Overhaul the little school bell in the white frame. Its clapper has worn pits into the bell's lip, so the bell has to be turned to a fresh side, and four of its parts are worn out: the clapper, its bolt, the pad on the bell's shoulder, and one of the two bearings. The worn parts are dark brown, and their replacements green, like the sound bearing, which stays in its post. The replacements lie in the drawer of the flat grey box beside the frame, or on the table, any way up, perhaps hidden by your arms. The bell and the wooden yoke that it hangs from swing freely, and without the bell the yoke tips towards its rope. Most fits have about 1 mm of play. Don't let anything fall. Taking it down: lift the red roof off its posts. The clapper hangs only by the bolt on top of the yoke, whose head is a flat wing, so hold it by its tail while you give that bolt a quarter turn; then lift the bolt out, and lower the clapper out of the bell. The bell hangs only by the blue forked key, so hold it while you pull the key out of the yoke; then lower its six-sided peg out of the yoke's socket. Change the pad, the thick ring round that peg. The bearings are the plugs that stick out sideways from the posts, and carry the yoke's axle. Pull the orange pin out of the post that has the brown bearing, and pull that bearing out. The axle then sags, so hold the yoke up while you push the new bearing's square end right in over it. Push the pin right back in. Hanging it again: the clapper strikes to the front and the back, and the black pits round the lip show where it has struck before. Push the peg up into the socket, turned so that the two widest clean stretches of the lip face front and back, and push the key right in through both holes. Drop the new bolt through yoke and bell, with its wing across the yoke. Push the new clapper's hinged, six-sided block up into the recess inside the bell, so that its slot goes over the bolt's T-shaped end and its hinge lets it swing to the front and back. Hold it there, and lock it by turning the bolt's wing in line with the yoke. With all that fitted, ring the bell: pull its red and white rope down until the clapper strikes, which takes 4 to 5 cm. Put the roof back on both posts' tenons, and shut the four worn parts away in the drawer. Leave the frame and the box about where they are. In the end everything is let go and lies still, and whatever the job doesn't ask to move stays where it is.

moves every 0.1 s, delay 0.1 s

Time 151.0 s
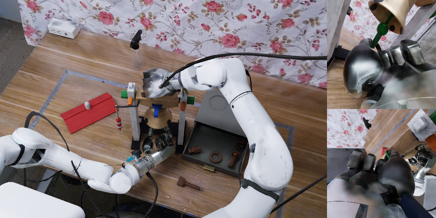C556 R493749434509589545598500482006e556690334 L494802435493479598600501507013e391750381

hold
hold
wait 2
L498499499
L497496499
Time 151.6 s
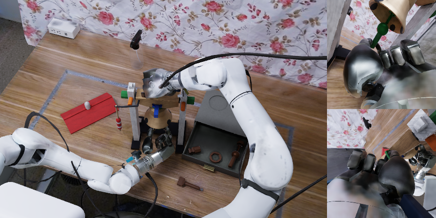C556 R493749434509589545598500482006e556690334 L494802434493479598600501507013e391750381

L497494500
L498491502
L499491502
L500490502
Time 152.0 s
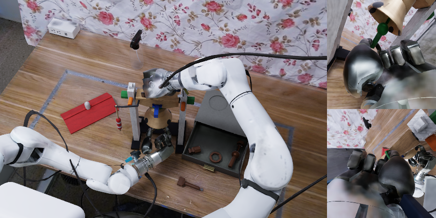C556 R493749434509589545598500482006e556690334 L493800434493480598600501507013e390749382

L500490503
L499489503
L499491503
L499492503
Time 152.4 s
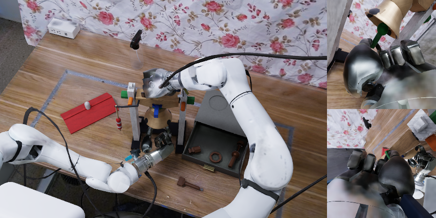C556 R493749434509589545598500482006e556690334 L493798434493480598600501507013e389747384

L499495503
L499495503
L499496503
L499497503
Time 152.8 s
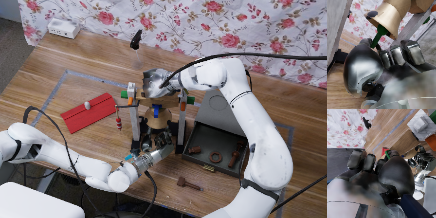C556 R493749434509589545598500482006e556690334 L493797434494480598600501507013e388746384

L499497503
L499497503
L500497503
L500498502
L500498502e498503498
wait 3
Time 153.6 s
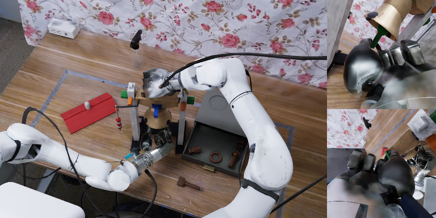C556 R493749434508589545598500482006e556690334 L493796435493479598600501507013e388747384

hold
R501500500500505500497
R501500500500511500497 L500499499
R500500500500515499497
R500500500500517499497
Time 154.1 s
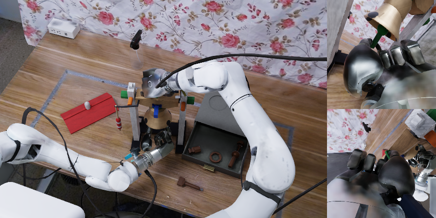C556 R493749434513589543596499472006e557691332 L493796434493480598600501507013e388747384

R500500500501517499497
R500500501501517500497
R500500501500518500497
R500500501500520500497
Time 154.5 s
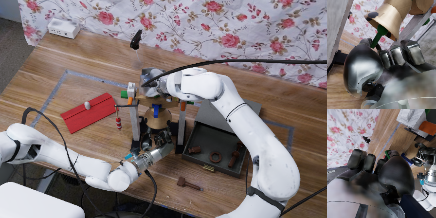C556 R493749434524589539586499449006e560693329 L493796434493480598600501507013e388747384

R500500500501524499497
R500500500501527499497
R500500500500528500497
R500500500500529500497
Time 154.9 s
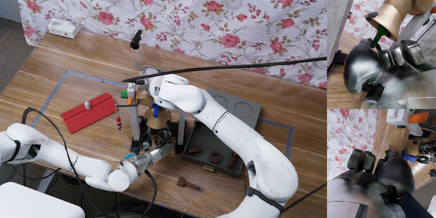C556 R494749434537588528563498423006e559695330 L493796434493480598600501507013e388747384

R500499500500529500497e481511526
R499500500500529500497e475507530
R499500500500529500497
R499500501500529500497 Le498504497
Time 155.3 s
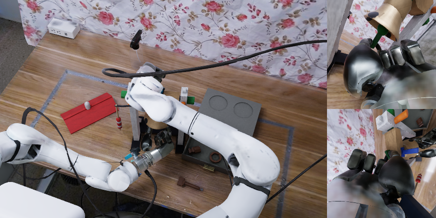C556 R494749434546588511527498404006e550697340 L493796434493480598600501507013e388747384

R499500501500528500497 Le497504497
R499500501499526500497e455443526
R501499500499519498497e462449518
R502499500500512497497
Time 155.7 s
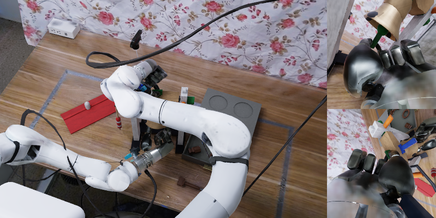C556 R493749434546588493490497401006e537688351 L493796434493479598600501508013e387748383

R501500500500506499497
hold
hold
hold
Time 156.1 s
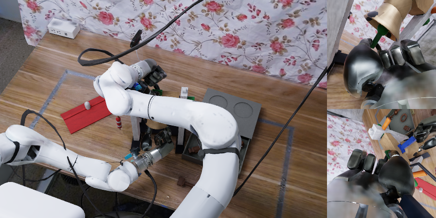C556 R493749434547587490483497402006e531682353 L493796434493480598600501507013e387748383

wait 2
L500503500
L500507500
L500506500
L500505499
L500505499
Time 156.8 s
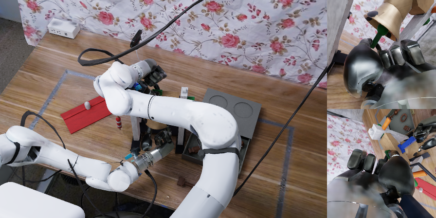C556 R493749434547587490483497402006e531682353 L493796435493479597600500507013e387748382

L500505499
L499505498
L499505498
L499504498
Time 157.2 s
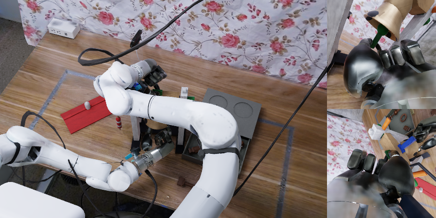C556 R493749434547588489483497402006e531682353 L493796435493479597600500507013e387748382

L499503499
L499503499
L499503499
L499503500
L499502500
L499502500
L499502500
L499502500
L500502500
L500502500
L500502500
R500500500500500500529 L500502500499500500530
R500500500500500500529 L500502500499500500530
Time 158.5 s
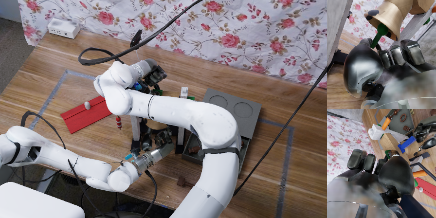C556 R494749434547588489482497402009e531682353 L493797434493480598600500507018e387749382

R499490501500500500519 L500501490500500500517
R496478503e493472496 L502499482
R496467500502499501500e496464492 L502501468
R499461498502499501500 L500500461
